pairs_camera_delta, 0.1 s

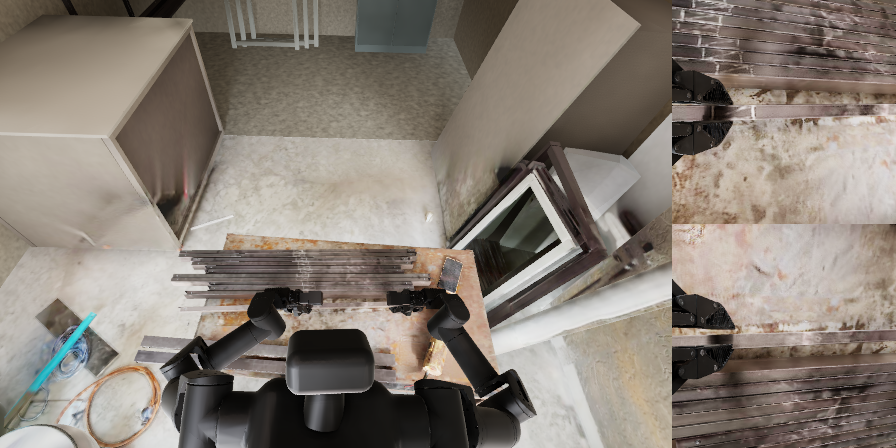R 220 309 1265, -36 33 87, 0 -94 35, 18. L -106 316 1258, 32 35 88, 1 93 -37, 18. Camera 1231, 2 -62 -79

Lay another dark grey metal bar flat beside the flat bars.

R: position x=+0 y=+1 z=+0 rotation rx=-0.3 ry=+0.1 rz=+0.2 grip=-13 | L: position x=+0 y=-4 z=-1 rotation rx=+0.6 ry=+0.3 rz=-0.2 grip=-13
